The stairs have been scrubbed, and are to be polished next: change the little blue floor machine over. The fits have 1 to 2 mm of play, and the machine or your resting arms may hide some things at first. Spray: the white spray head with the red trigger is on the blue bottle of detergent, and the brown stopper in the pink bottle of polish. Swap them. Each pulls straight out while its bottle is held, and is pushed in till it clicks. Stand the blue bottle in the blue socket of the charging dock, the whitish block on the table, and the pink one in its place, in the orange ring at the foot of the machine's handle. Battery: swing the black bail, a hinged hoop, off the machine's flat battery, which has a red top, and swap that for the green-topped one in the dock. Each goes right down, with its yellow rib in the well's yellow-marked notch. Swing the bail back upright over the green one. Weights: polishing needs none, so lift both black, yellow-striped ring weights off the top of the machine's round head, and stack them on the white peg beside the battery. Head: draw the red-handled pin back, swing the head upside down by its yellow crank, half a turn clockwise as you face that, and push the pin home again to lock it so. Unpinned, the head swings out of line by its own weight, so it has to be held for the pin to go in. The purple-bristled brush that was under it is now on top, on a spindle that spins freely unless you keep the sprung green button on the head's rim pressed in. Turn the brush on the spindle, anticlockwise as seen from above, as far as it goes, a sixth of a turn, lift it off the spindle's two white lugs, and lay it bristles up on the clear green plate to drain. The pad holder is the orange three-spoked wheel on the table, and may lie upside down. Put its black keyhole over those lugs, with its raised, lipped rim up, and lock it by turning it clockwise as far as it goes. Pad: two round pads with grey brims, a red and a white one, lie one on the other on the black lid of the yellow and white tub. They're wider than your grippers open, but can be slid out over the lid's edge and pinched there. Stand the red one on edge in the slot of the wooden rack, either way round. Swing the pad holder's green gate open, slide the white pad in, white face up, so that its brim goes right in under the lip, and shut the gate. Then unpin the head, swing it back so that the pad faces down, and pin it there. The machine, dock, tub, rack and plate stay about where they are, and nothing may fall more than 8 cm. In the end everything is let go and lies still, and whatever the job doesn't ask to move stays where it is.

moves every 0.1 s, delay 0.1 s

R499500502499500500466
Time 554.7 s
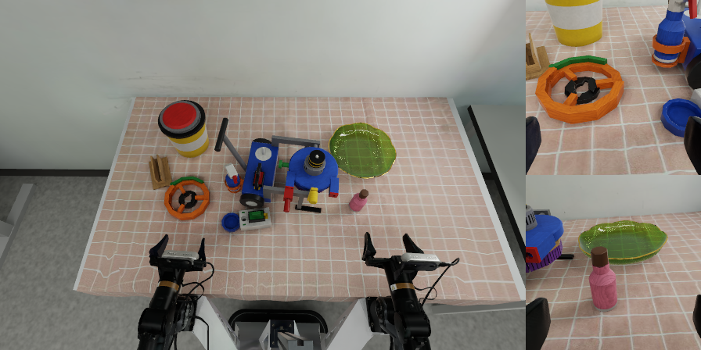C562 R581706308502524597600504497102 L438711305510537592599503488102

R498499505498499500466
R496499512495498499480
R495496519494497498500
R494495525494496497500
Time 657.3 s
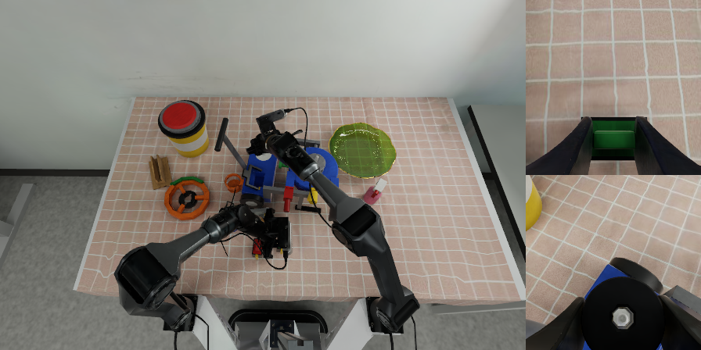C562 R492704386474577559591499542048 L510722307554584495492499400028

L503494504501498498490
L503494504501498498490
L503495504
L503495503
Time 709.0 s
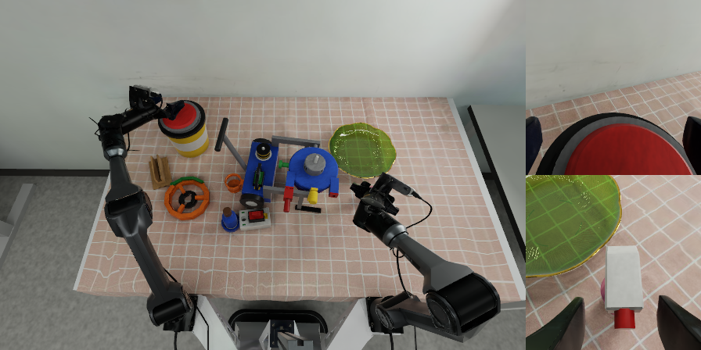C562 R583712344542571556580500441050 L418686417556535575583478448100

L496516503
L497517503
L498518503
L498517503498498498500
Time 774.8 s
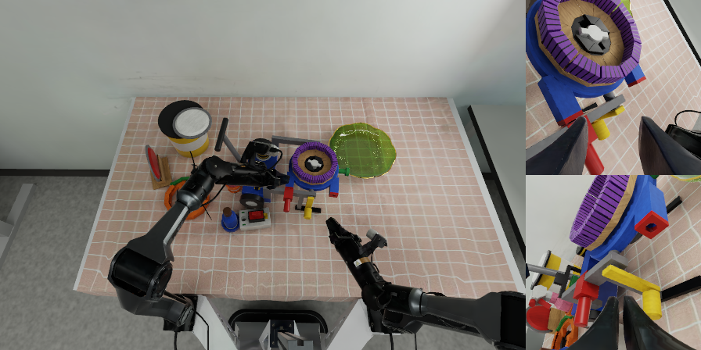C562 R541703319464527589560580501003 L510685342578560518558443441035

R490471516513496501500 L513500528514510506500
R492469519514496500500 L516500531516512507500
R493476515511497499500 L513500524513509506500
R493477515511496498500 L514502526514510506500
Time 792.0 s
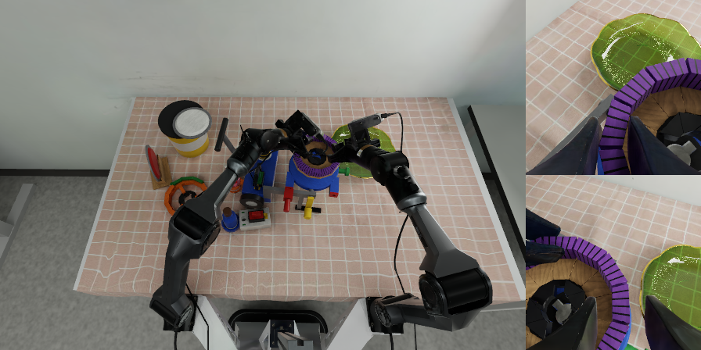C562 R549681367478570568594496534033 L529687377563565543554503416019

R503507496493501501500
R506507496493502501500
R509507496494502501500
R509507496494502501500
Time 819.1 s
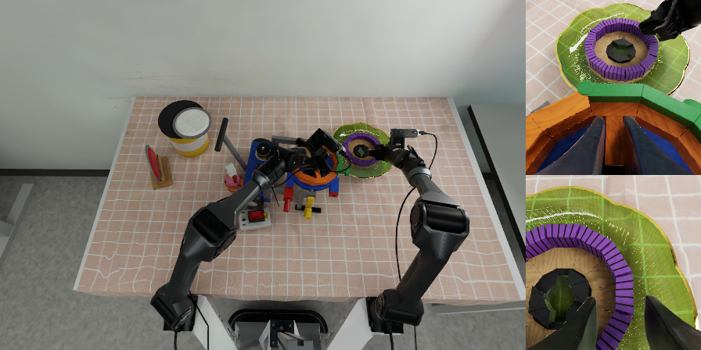C562 R601729393504575566600499495032 L545700371562566543558498419012

R498501495498499501473 L500505500
R496502490496499503473 L500508500
R489503477492497507487 L500507500
R483504467489495511500 L500503500
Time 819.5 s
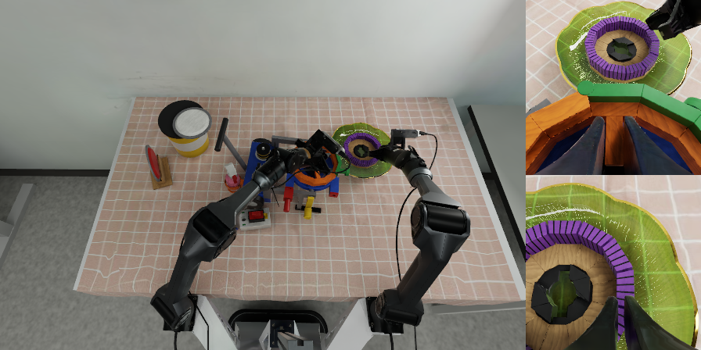C562 R601728391502576565600501496004 L545702371562565543558498419012

R486503474491495509500 L499503500
R482501473492494510500 L499502500
R478498470492493512500 L500503500
R479498473493493511500 L500503500
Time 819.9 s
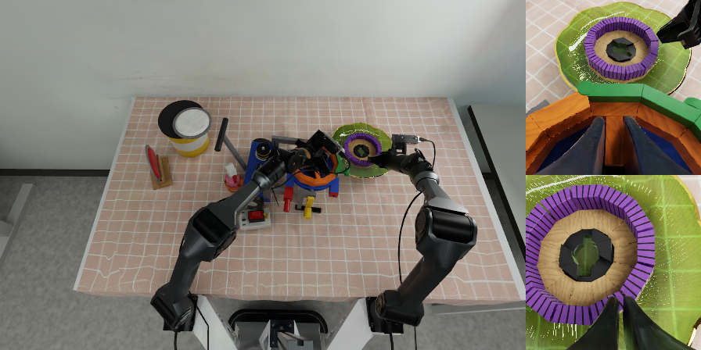C562 R596728382491581557599511500003 L545702371562565543558499418012

R476494473495492513500 L500502500500500501517
R473491471496491514500 L499502500500500501517
R475492475497492513500 L499502500500499501512
R473488476498491514500 L499503499
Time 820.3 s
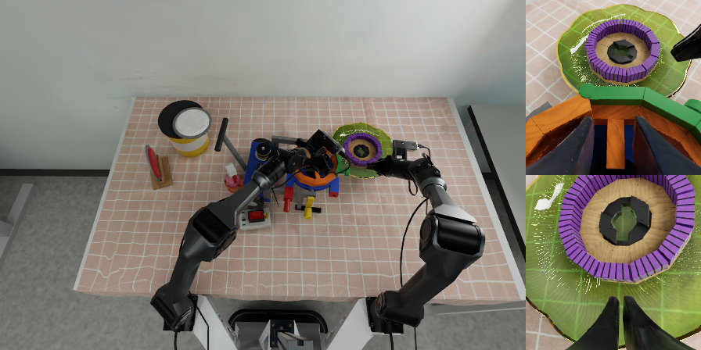C562 R588725373475582552596526506003 L545701371563565544558499419027

R471484475499490515500 L499504499
R474485478499491513500 L499503498
R472482478501491514500 L497500496
R471479477502490515500 L495497494
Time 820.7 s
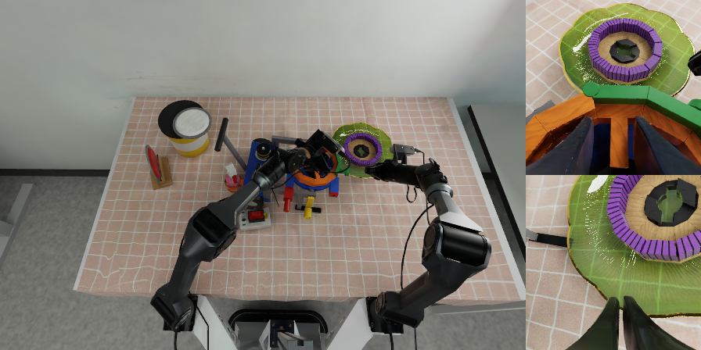C562 R581720366460577550591539514003 L545702371562565544559499419027

R475481481502492513500 L494493494
R478482484503492511500 L490485491
R482485487503494509500 L487480490500501500500
R487489490502495507500 L488480491
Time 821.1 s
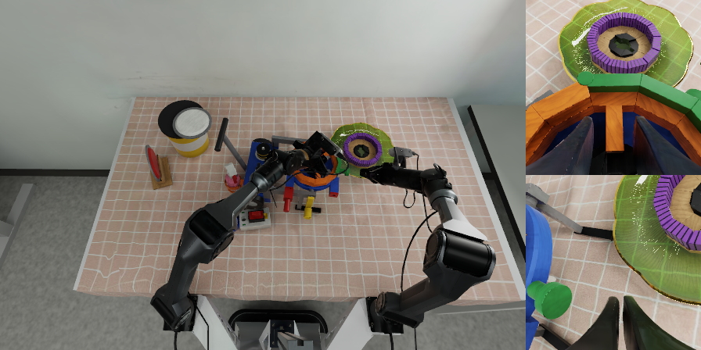C562 R574713360447569549584549522003 L543701369561566544559499419027

R491494494501497505500 L494481499499502501500
R494497497500498503500 L498485505498503503500
R496499497 L500488506498503503500
R496499497 L499495507498502504500
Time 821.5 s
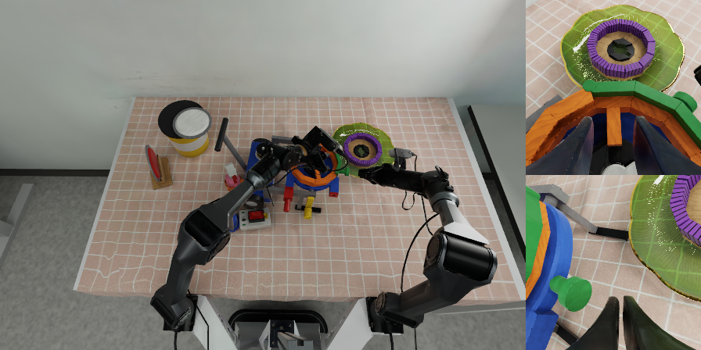C562 R572711359443566549582552524003 L542695369562567542557499418027

R496499497 L498499508497501504500
R496499498 L499500509497500504500
R497500498 L498500509497500504500
R498500499 L498500506498500503500
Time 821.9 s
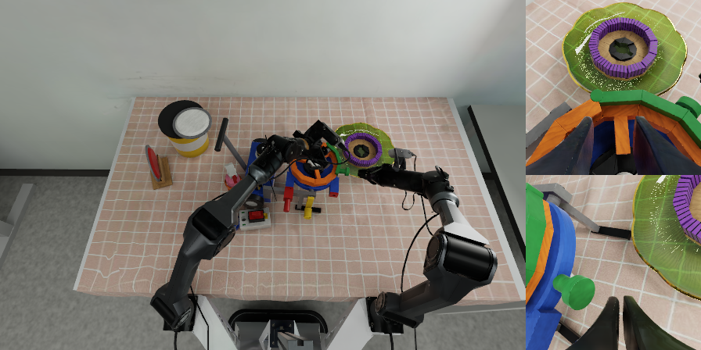C562 R571711359442566548581553525003 L542693371560570540556499417027

L496500506498500503480
L495500507498499504480
L496500506499499503491
L496501503
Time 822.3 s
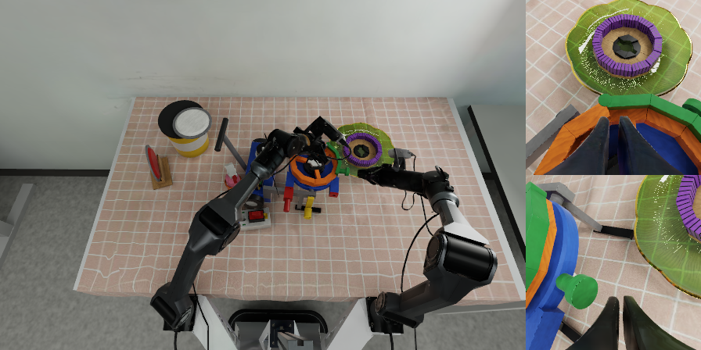C562 R571711358442566548581553525003 L542693373557572539556500417005

L497501502
L498500501
L498500501
L498500501
L498500501
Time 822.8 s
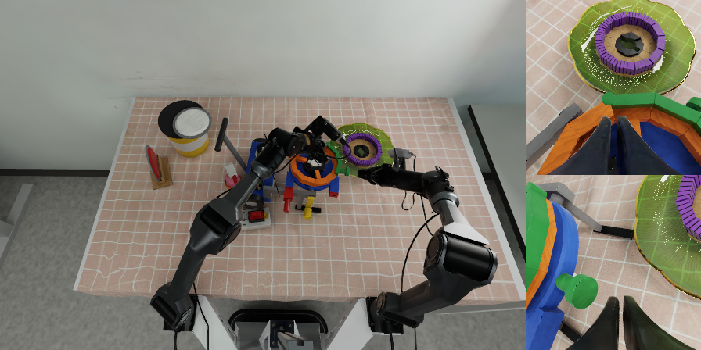C562 R571711358442566548581553526003 L541693374556573539556500417003

hold
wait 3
R496500501 L500502500
R492501501 L500504500
R484501503500499501500 L500509501
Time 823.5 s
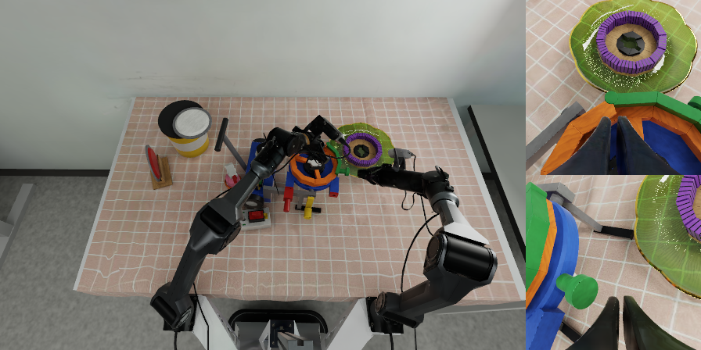C562 R570711358442566548581553526003 L541694374556573539556500417003

R478501504 L499513501
R478501505 L499515502
R481502505 L500514502501500498500
R486501504 L501508501501501497500
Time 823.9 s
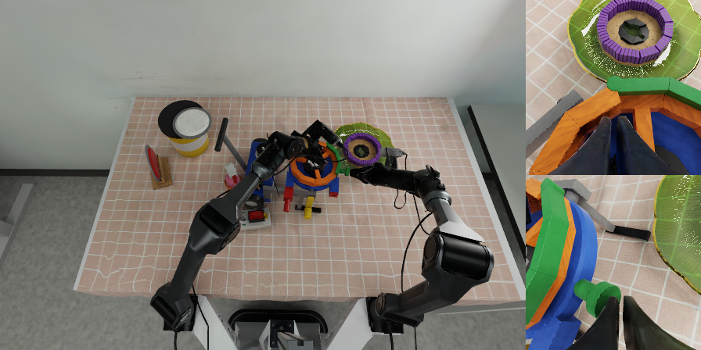C562 R564711359440565547580554528003 L540701374554575537557500418003

R490501503 L501503500502501497500
R491500501 L501497500502501498500
R492499500 L501497499
R493498500 L501497499
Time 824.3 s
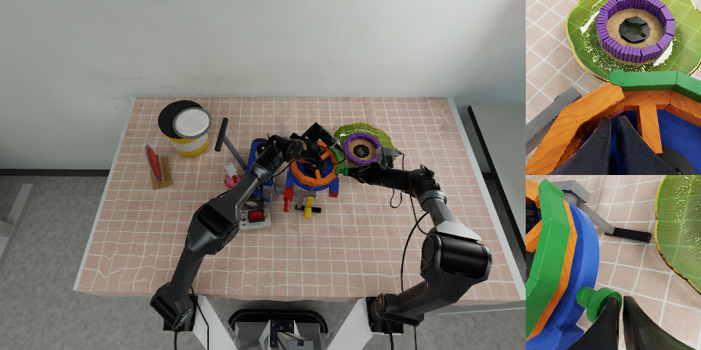C562 R563712360442566548581553526003 L540703375556574538557499418003

R493498500 L501497499
R494498500 L501497499
R496498499 L501497499
R497498499 L502497498
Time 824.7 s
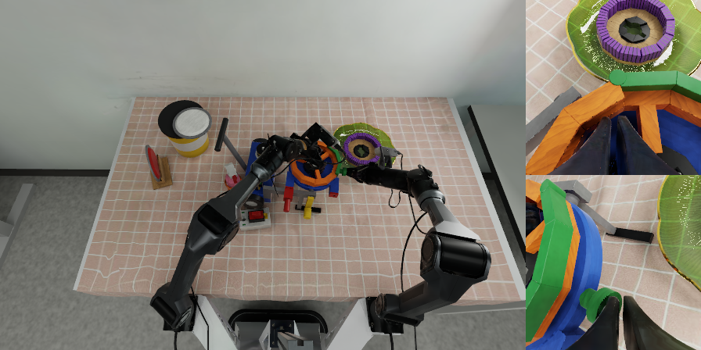C562 R561712360442566548581553525003 L540703375556574538557499418003

R498498499 L504498497
R498499499 L508498496
R498500499 L511498495
R498500499 L514497492
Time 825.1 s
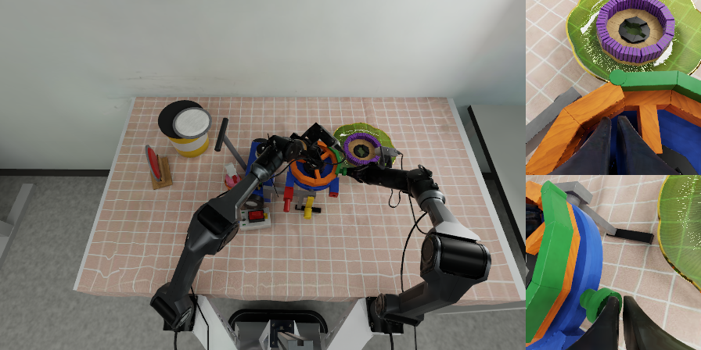C562 R561711360442565548581553525003 L540703374556574538557500418003

R498500499 L517498490
L515500488
L513502486
L510503485
